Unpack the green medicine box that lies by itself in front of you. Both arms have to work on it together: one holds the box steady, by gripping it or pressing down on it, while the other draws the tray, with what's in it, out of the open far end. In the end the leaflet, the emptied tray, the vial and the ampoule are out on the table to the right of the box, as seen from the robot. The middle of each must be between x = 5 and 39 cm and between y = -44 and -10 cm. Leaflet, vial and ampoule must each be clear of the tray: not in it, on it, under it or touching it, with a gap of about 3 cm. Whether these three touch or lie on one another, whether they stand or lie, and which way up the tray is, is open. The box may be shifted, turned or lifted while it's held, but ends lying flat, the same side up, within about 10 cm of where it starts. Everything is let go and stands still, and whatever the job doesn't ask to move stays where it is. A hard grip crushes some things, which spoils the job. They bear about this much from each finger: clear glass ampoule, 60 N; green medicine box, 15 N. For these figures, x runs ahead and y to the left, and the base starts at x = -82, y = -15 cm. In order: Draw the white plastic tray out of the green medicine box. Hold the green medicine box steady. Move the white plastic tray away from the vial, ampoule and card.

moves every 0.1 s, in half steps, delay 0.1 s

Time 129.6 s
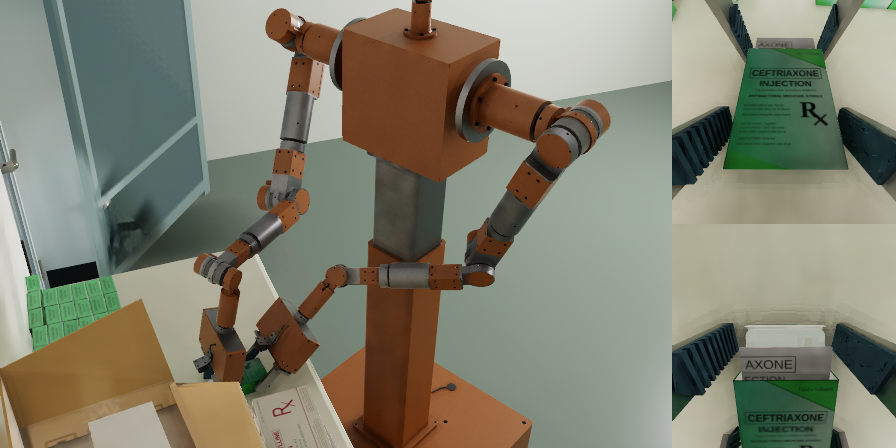C535 R428826556480598491458500591077e471753636 L447824565436571470458501591082e573763583 E500541

R500500500500500500495 L500500500500500500495
R500500500500500500495 L500500500501500501495
R500500500500500500495 L500500500500500500495
R500500500500500500495 L501502501500500500495
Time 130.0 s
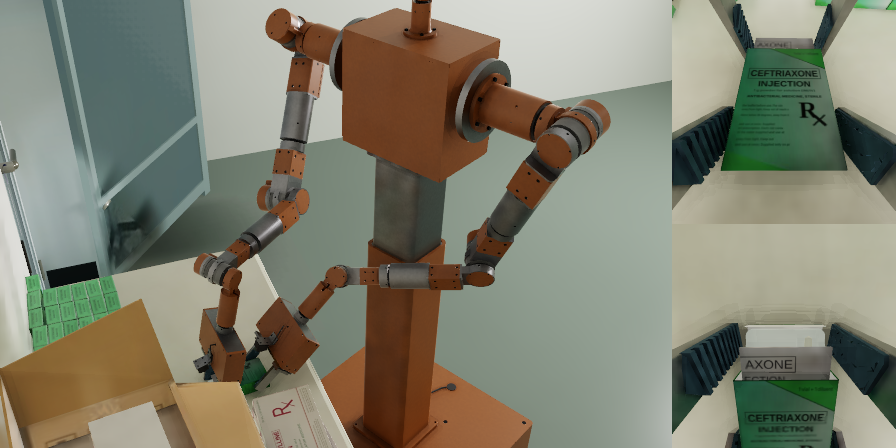C535 R428826556480598491458500591070e471753636 L447824566436571470458501591076e573763583 E500541

R500500500500500500495 L500500500500500500495
R501500501500500500495 L500500500500500500495
R500500500500500500495 L500500500500500500495
R500502500500500500495 L500500500500500500495
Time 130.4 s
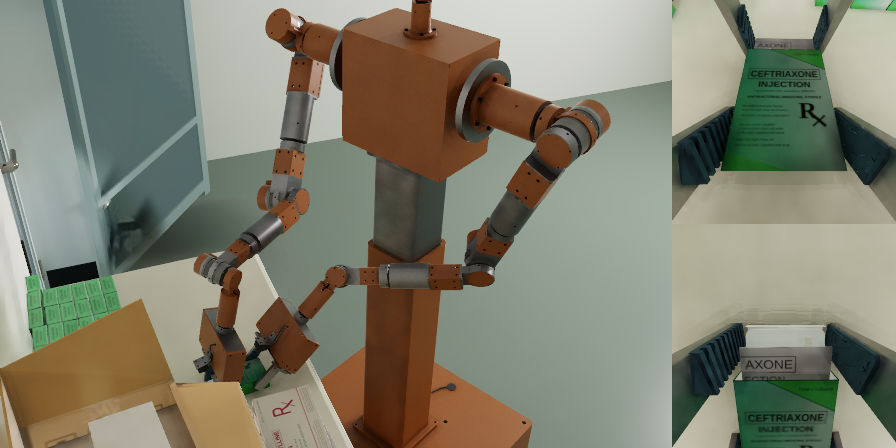C535 R428826556480598491458500591063e471753636 L447824566436570470458500591071e573763583 E500541

R500500500500500500495 L500500500500500500495
R500500500500500500495 L500500500500500500495
R500500500500500500495
R500500500500500500495
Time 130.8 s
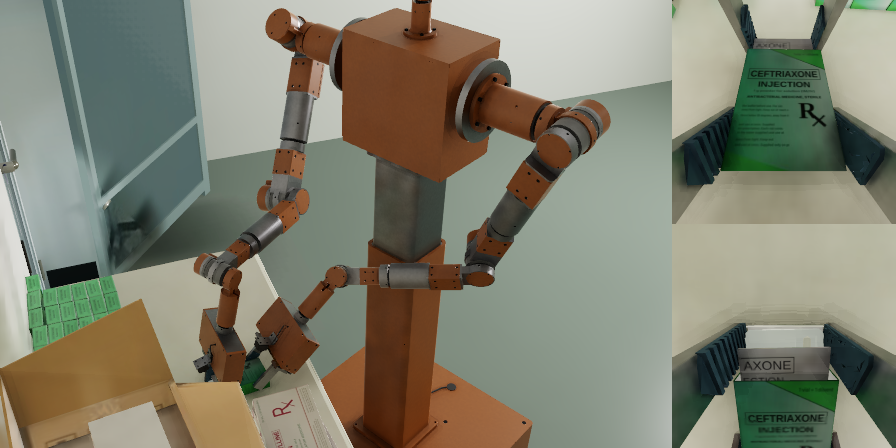C535 R428826556480598491458500591059e471753636 L447824566436570470458500591067e573763583 E500541

R500500500500500500495
R500500500500500500508 L500500500500500500508
hold
hold
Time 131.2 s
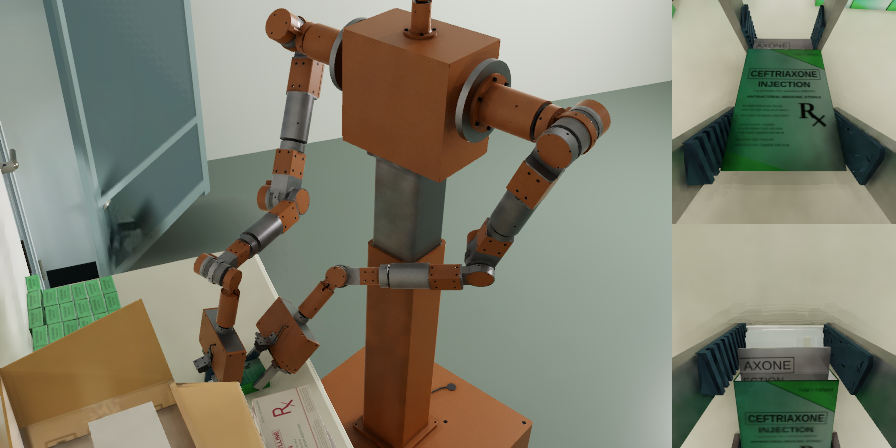C535 R428826556480598491458500591059e471752636 L447824566436570470458500591067e573763583 E500541

hold
R490500496
R478500491
R473500489
R473498489
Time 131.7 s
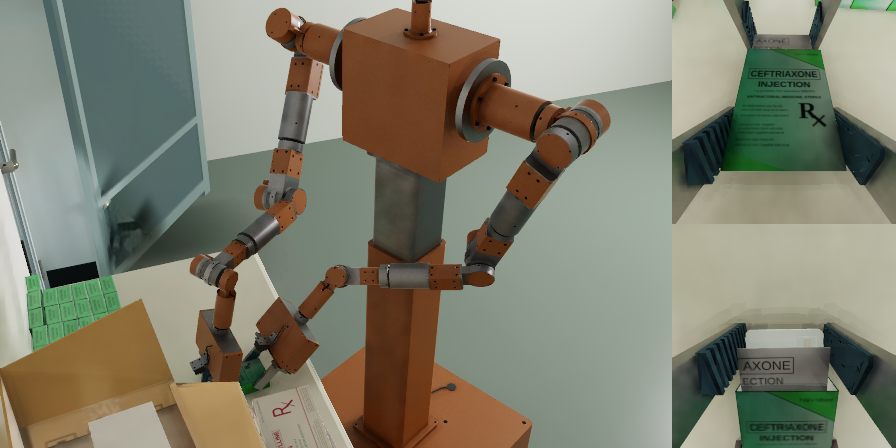C535 R425826555481598491458500591059e468752634 L447824566436570470458500591067e573763583 E500541

R475498488
R472500488
R473500489
R473498489
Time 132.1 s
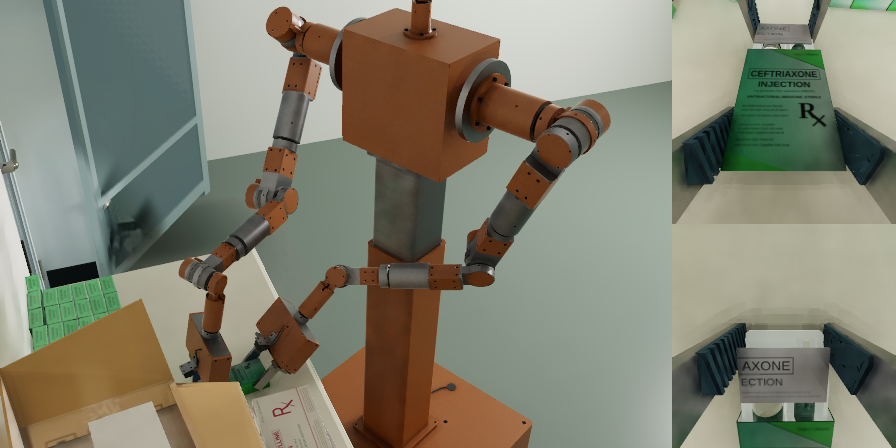C535 R420827553481598491458500591059e464749632 L447824566436570470458500591067e573763583 E500541

R475498488
R473498487
R473498489
R472496491
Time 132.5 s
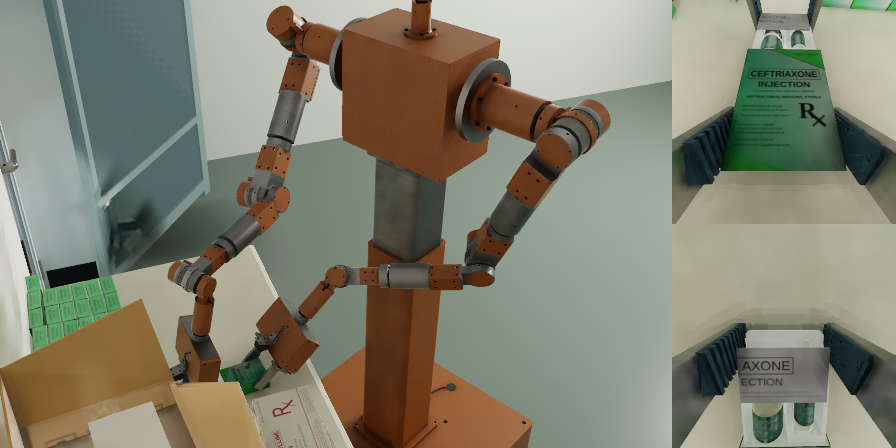C535 R415826551481598492458500591059e459747629 L447824566436570470458500591067e573763583 E500541

R477488502
R484478512
R488476517
R490476521
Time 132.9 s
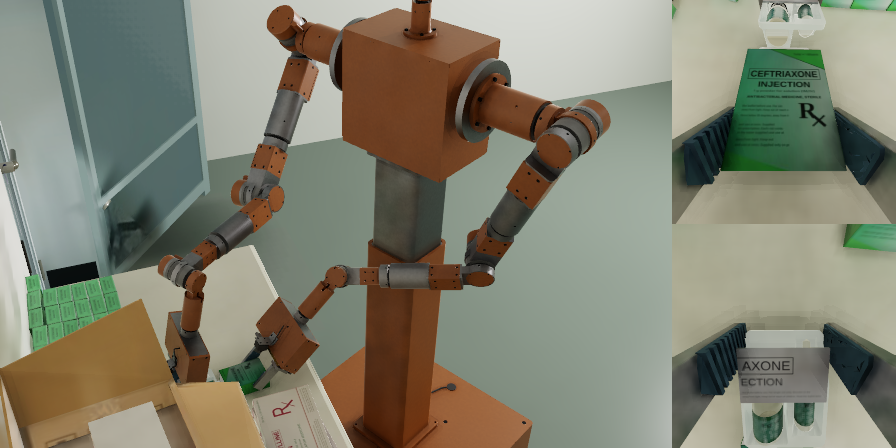C535 R410823551480598491458500591059e456746629 L447824566436570470458500591067e573763583 E500541

R493486513
R498498504
hold
hold
